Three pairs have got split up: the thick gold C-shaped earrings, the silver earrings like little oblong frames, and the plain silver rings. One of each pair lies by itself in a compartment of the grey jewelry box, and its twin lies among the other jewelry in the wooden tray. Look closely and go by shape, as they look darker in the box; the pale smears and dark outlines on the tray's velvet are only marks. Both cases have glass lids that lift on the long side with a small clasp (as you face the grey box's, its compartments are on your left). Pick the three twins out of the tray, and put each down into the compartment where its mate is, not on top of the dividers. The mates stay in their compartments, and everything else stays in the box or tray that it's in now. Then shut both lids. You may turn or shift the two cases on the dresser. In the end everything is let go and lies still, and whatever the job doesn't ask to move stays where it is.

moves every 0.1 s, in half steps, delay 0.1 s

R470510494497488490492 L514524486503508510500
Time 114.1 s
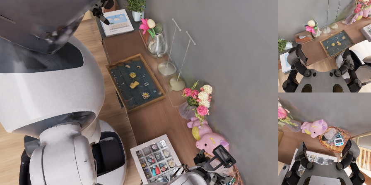C559 R575688288566559547557502418121e459680251 L467649455582558496494502400121e370654410

R441520487494476478492 L527548474505514519500
R402542476490464470483 L546574456507524531500e489454556
R380552471488456465487 L556590447507528537500e493434581
R370562465487456467481e377436440 L554604440509532542500
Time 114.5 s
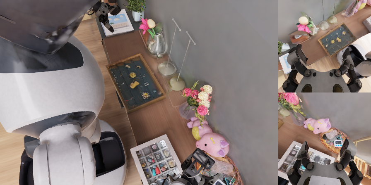C559 R562691286566547559572484433106e444676246 L473660450571570491482505402121e370649418

R369560467487456467487e399410408 L556602441509532542500
R356562466483446461480e423380379 L558600441507530542500e567408628
R337566467484438455486e445368375 L557600443508532540500e598376638
R316572470481428451480e466370385 L549604446511532543500
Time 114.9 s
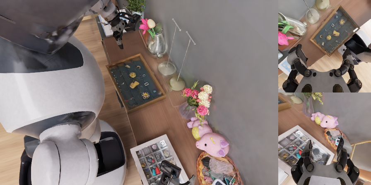C559 R545698281561536570579462452083e428664234 L486680438545588483461502408121e381631440

R298576471480420449487e482384405 L530580473511524537500
R342560480485440468493e495422438 L519566484513520531500e711260539
R352560477485446473486e502444458 L531588476515524538500e760336490
R369554471485450466487 L547610448512532546500e776438455
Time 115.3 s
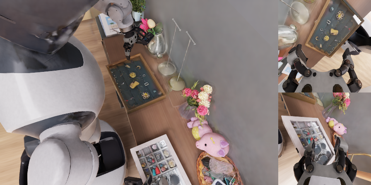C559 R517708277540529587575435487064e425649220 L495695431522596482448496415121e415595455

R400578475486452464485 L552618445511532543500
R429598484488454465491 L554614457509530538500
R475584497493468475495 L551614480507524531500
R506564500495482485500e564532496 L554614494507518525500
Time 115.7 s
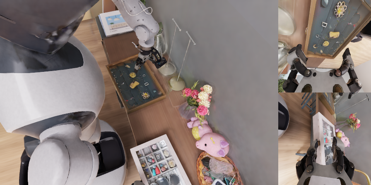C559 R498723273517530594554418516047e431649217 L506717422491599487433484427121e460594444

R512532503497492490500e545510490 L536590506506512517500
R504512500 L526562504503508510500
L513530505e526530467
L504512500e514506482
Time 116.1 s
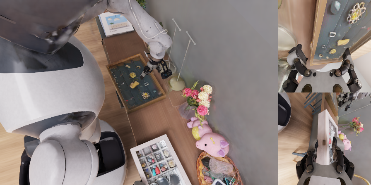C559 R499730274513531594549415521047e438652216 L513732423479597491430479432121e475610432

hold
hold
hold
hold
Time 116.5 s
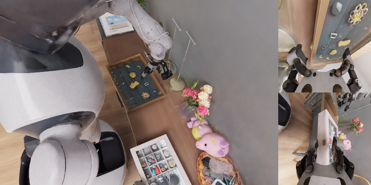C559 R499730273513531594549415521047e438652216 L513733423479597492430479432121e476611430

R506500502505500493500 L493510497491504501500
R511502504507500488500 L488522497482506501500
R514506508506500485500 L481530503480506501500
R513506510506500485500e518512503 L483530504480508501500e517522473
R513504510508500486500e523510501 L481522503488508504500e522510466
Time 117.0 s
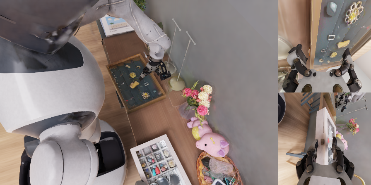C559 R501730274516525595540410517047e439655218 L511737422478595479426470439121e476615430

R512506507506498485500 L476514506500508506500
R512506507506500485500 L482494501
R512504509507500488500 L488480497499500502500
R506486507505500493500e512490487 L494468498499498502500
